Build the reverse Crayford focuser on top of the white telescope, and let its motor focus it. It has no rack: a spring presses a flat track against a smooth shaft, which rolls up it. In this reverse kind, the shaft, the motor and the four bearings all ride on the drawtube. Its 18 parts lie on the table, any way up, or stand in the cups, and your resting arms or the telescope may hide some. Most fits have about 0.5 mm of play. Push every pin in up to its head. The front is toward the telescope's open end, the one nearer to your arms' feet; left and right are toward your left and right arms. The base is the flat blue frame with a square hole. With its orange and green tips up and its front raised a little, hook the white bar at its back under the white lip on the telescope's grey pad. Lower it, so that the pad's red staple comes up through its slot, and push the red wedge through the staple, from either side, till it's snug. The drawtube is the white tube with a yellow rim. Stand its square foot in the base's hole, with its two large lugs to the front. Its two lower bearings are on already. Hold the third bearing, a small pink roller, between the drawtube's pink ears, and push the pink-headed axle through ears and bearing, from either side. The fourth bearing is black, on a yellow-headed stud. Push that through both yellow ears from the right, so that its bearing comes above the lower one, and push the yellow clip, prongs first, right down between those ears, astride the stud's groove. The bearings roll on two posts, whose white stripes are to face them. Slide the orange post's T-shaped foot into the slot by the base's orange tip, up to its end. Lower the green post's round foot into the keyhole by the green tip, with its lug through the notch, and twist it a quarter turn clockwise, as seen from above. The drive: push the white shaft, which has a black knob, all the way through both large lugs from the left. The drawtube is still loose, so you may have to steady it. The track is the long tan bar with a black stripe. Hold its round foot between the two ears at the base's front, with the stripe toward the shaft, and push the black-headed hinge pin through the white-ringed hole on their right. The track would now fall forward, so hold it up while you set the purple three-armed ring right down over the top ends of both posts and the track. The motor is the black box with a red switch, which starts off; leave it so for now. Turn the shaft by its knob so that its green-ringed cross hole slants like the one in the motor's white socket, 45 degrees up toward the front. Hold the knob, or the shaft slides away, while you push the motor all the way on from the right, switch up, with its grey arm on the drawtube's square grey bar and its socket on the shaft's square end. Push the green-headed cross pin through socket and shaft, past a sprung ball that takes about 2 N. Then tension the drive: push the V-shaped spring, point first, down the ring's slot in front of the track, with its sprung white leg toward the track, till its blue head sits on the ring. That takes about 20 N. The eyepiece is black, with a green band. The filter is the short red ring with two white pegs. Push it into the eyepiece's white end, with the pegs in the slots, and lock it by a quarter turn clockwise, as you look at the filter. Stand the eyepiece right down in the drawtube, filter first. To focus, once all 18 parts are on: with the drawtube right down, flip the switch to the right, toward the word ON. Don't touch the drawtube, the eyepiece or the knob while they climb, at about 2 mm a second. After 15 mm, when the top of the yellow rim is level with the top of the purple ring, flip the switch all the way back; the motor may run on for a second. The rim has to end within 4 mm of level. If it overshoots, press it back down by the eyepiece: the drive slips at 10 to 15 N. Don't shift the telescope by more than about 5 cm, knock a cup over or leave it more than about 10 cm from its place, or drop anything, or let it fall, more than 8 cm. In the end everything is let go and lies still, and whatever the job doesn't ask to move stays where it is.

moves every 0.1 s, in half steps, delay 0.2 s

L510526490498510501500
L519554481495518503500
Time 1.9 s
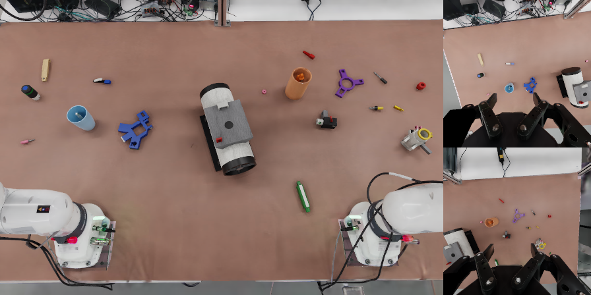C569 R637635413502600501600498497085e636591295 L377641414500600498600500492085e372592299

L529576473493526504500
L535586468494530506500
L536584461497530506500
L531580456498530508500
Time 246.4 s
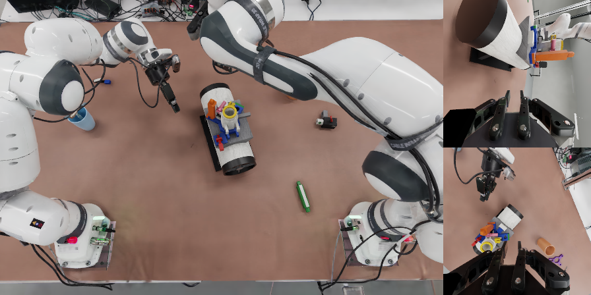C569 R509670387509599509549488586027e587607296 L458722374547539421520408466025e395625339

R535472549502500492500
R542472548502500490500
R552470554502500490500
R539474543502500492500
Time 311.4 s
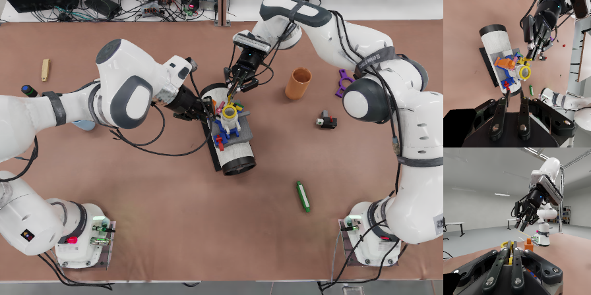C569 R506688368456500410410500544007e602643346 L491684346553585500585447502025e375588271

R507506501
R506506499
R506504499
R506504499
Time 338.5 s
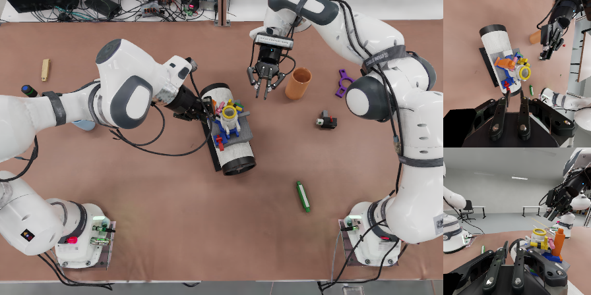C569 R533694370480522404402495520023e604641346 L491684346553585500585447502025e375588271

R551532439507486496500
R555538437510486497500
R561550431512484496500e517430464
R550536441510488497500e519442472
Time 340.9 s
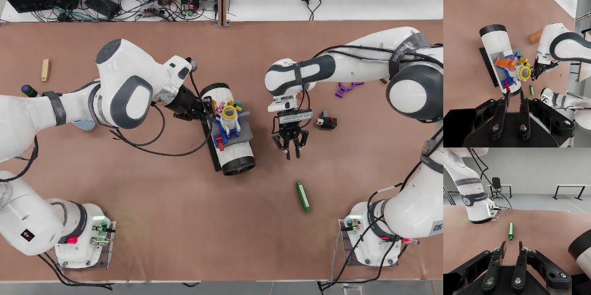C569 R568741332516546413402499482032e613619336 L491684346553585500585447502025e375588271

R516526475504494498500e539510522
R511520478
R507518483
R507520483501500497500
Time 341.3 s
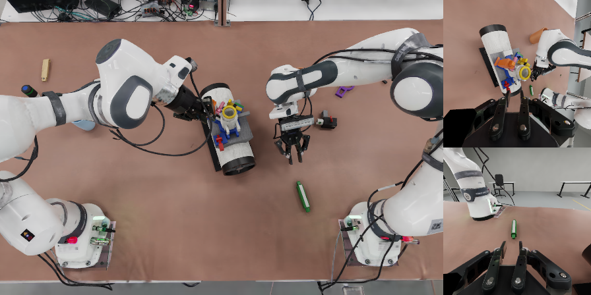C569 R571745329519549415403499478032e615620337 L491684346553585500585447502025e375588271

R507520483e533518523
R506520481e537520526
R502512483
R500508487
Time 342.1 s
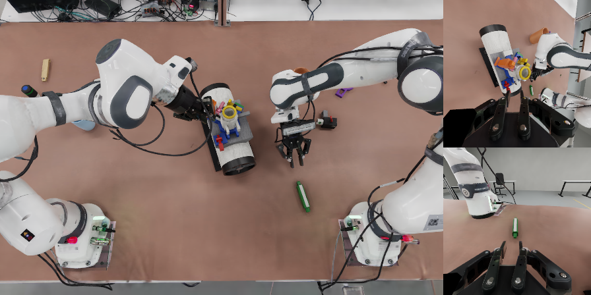C569 R573749327519549415403499477032e620622341 L491684346553585500585447502025e375588271

R498502492
R500502496
hold
hold
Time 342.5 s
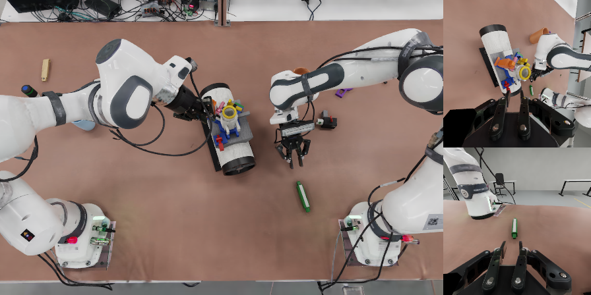C569 R572748326520549415403500477032e621622341 L491684346553585500585447502025e375588271

hold
hold
hold
hold
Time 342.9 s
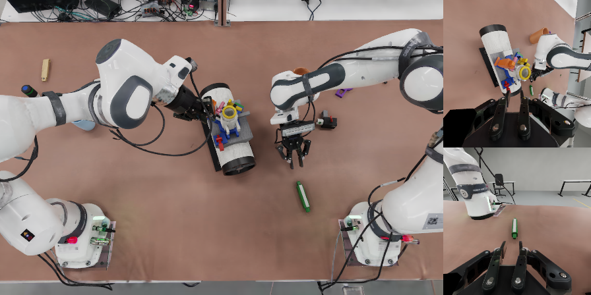C569 R572749326519549415402500478032e622623341 L491684346553585500585447502025e375588271

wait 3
R505512479
R510524463
R514530449
R516528449e523510513
R512520459e528514514
R508514468
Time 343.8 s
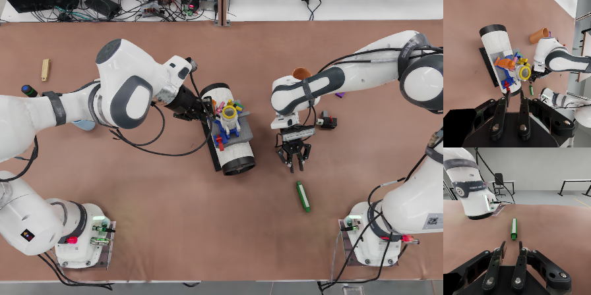C569 R574753321520549415403501477032e622623342 L491684346553585500585447502025e375588271

R506512477
R507512478
R507512478e526518515
R505512479e529520516
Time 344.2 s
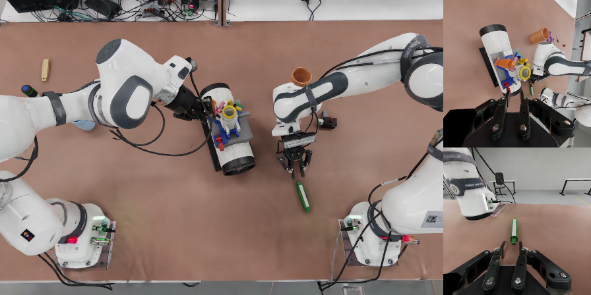C569 R575754317520549415403501477032e625624343 L491684346553585500585447502025e375588271

R502510478
R503510480
R505510484
R502506487e517514511
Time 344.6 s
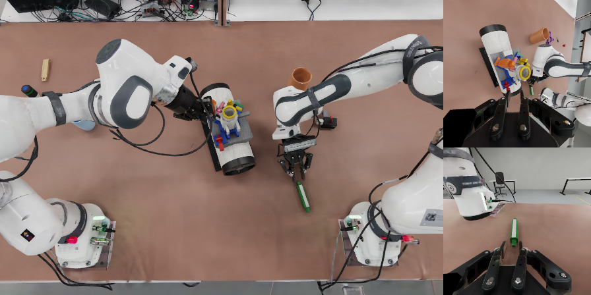C569 R575756314520550416403501477032e628625344 L491684346553585500585447502025e375588271

R502502492e516512509
R501500493
R502502495
R502502495
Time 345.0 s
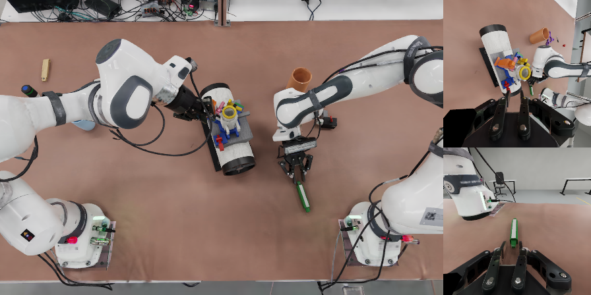C569 R576756313521550416403501477032e629626345 L491684346553585500585447502025e375588271

R502502495
R500502496
hold
hold
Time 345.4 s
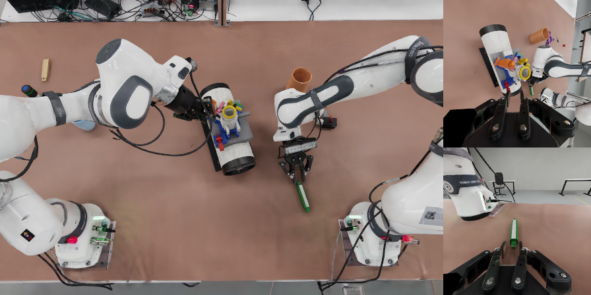C569 R576757313520549415403500478032e630627346 L491684346553585500585447502025e375588271

hold
hold
hold
R501498502500498500469 L484482517501510502500
R501498502500498500469 L469464535501520502500
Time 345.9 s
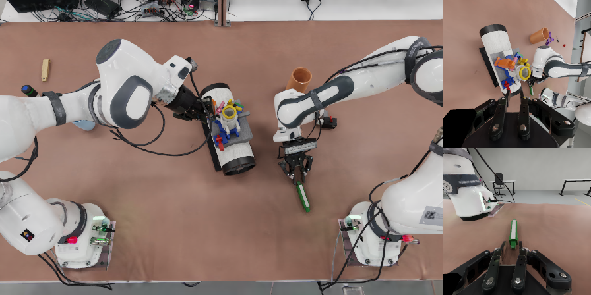C569 R576757313520549415403500478032e630627346 L491684346553585500585447502025e374588271

R501498502500500500469 L459454547502526504500
R501498502500500500484e512508505 L445464566503530505500
R501498502500500500489e515510508 L439482572505532504500
R500498500500500500489 L443498567505530504500
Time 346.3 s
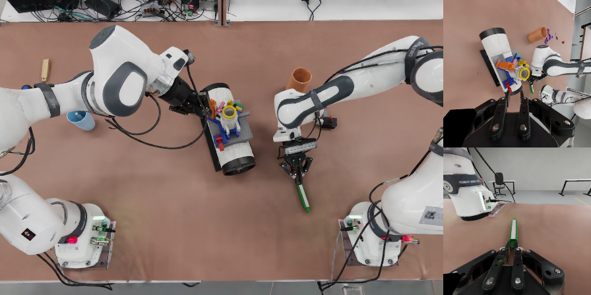C569 R576757313520549415403500477012e630627346 L488679349553585496585447496025e374588272

R504476498497500499489 L447522570503530505500
R506452499 L452542571504530507500
R508438498 L458552570502530508500
R519420506 L464566569501528506500
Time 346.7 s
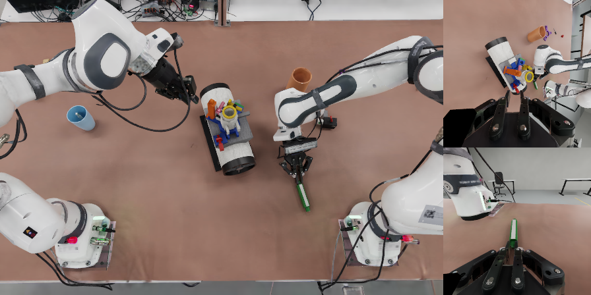C569 R576755313520549415403500477012e633627346 L476676359551585490584448483025e373588275

R530406513e536428449 L468572567501528506500
R541394517e537416437 L469576564501526506500
R536412512 L478564553501522506500
R536414512 L479566550501520506500
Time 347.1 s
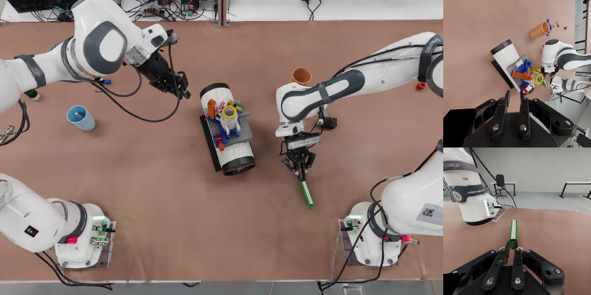C569 R577747314520548414403499477012e637624344 L471682365549586486582449475025e376588280

R532412510 L477572546501522506500
R529400512502502499490 L474580548501524506500
R523416508e512436437 L479570541501520506500
R524414515505500504490e513436432 L480576543501520506500
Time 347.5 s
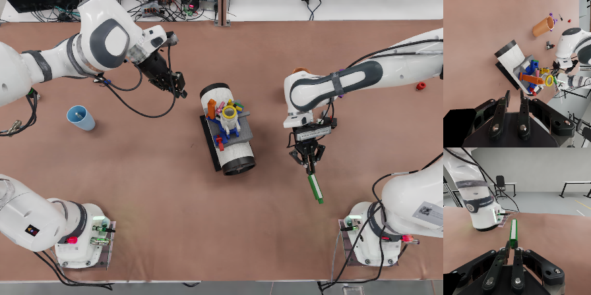C569 R582736318520548415403501477012e642617338 L467690371547587482581450469025e379589287

R522410515503498505490 L481582540500520504500
R524402519503498505490 L477590542500522504500
R517420516503498505490 L481578537500518504500
R512418523506498508490e498448433 L489558531502514504500
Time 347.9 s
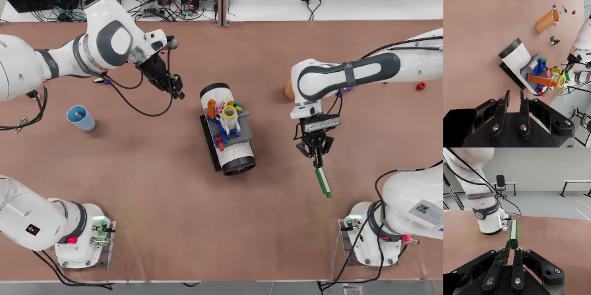C569 R586724321520550416403501477012e646611331 L463698374545587479579451463025e382591293

R509412529507496510490e498450433 L497538524502510504500
R507400535508494511490 L499524519504508503500
R505416531507496510490 L500518516504508503500
R501416536511494512490e505466445 L499520514502508504500
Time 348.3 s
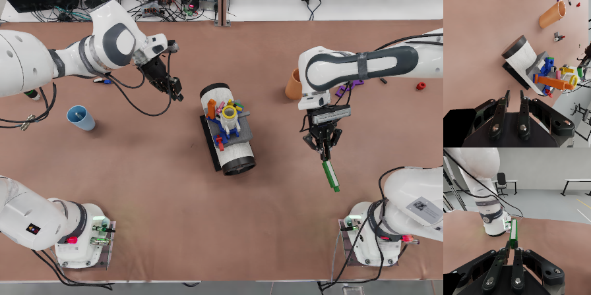C569 R589714325521553418403500476012e649605324 L462705377543587477578451461025e384592298

R497414538515492515490e510470447 L498520513502508504500
R498404542516488517490 L498520513502506504500
R502424538512490514490 L498518510
R501428545515486515490e533498480 L501512506
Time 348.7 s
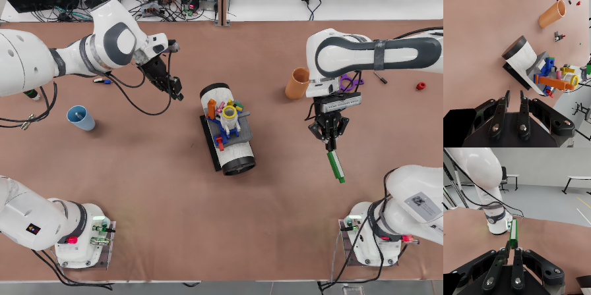C569 R589703330519559422403497474012e652602318 L462705378542588477577452458025e385593299

R500428550520484516490e543508491 L502504504
R492422552522482520490
R483412557523482526490 L501496497
R480410561525480530490e571534514 L500496496
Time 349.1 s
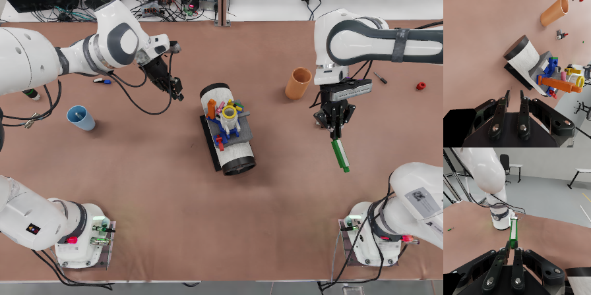C569 R590693336520568429405495469012e657601313 L461708379541588476577452457025e386594301

R482424551521482527490e570542524 L498496496
R476426549523480531490 L498496496
R471426552524480532490 L498496496
R475442538519484526490e555548532 L498496496
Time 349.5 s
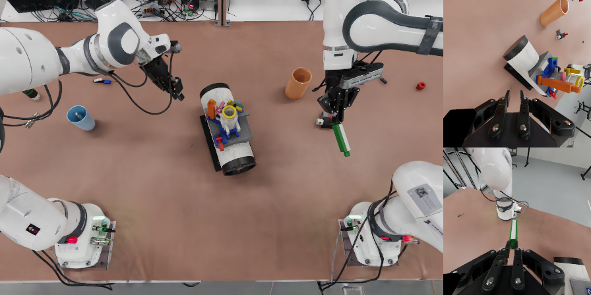C569 R587681346517581444410490459012e665603312 L462707379541588476577453457025e386594301

R469444544523482526490e550548534 L498496496
R464444547527480529490 L498496496
R450442552531476533490 L498496496
R440442553533474537490e541554542 L498496496
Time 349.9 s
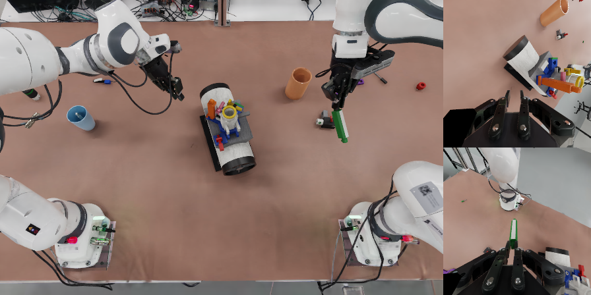C569 R585674354511590458414487450012e673608314 L462707379541588476577453457025e386594301

R438448554535472536490e538558545 L498498496
R434454551535470536490 L498498496
R426460549533470537490 L497500495
R422468544533468537490e528570556 L497502495
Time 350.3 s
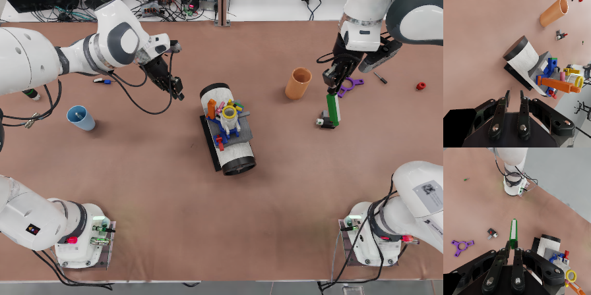C569 R579666363500598479422487439012e678613317 L462707379541588477577453457025e386594301

R417478540535468536490e525576559 L497502495
R411486532535466536490
R401494526533466537490
R397502524532466535490e512584564
